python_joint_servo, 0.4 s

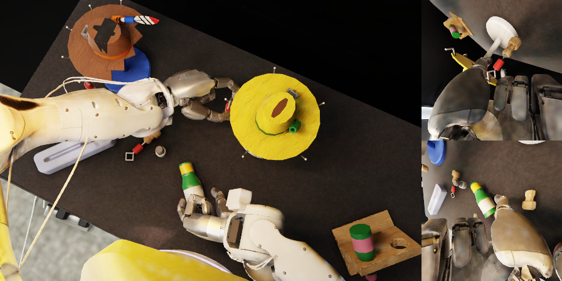R joints 50 -33 5 105 139 -31 27, 294 95 64, 57 54 -62, 68 -73 0, 64, tips -51 -57 198, -50 -134 202, -22 -78 100, -2 -81 93, 16 -87 81. L joints 82 -47 -28 81 -54 -26 12, 510 119 115, 8 -77 -64, 99 11 0, 37, tips -46 72 192, -44 122 197, -20 79 100, 0 81 94, 18 85 83. Camera 246 37 955, 20 10 -98, 45 -90 0
right.servo_j([0.869, -0.583, 0.096, 1.830, 2.422, -0.533, 0.470])
right.gripper.move(0.064)
right.move_thumb(-0.051, -0.057, 0.198)
right.move_index(-0.050, -0.134, 0.202)
right.move_middle(-0.022, -0.078, 0.100)
right.move_ring(-0.002, -0.081, 0.093)
right.move_little(0.016, -0.087, 0.081)
left.servo_j([1.435, -0.820, -0.495, 1.418, -0.946, -0.449, 0.210])
left.gripper.move(0.037)
left.move_thumb(-0.046, 0.072, 0.192)
left.move_index(-0.044, 0.122, 0.197)
left.move_middle(-0.020, 0.079, 0.100)
left.move_ring(0.000, 0.081, 0.094)
left.move_little(0.018, 0.085, 0.083)

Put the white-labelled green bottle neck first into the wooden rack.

right.servo_j([0.844, -0.524, 0.077, 1.731, 2.362, -0.547, 0.415])
right.gripper.move(0.067)
right.move_index(-0.050, -0.133, 0.202)
right.move_middle(-0.022, -0.078, 0.099)
left.gripper.move(0.039)
left.move_thumb(-0.046, 0.073, 0.192)
